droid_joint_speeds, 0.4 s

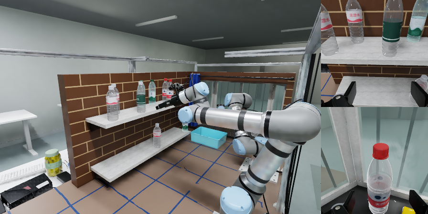R joints 37 -48 90 -195 -105 8, 560 -1018 214, 30 -85 -42, -94 -33 0, 88. L joints -95 -69 -114 -23 96 -3, 519 226 539, 90 3 -43, 3 -100 0, 88. Camera -125 1032 774, 61 -76 -22, -78 -62 0

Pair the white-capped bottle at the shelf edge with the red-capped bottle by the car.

[0.00, 0.00, 0.00, 0.00, 0.00, 0.00, 0.00, 0.05, -0.28, 0.36, -0.08, 0.07, -0.04, 0.00]
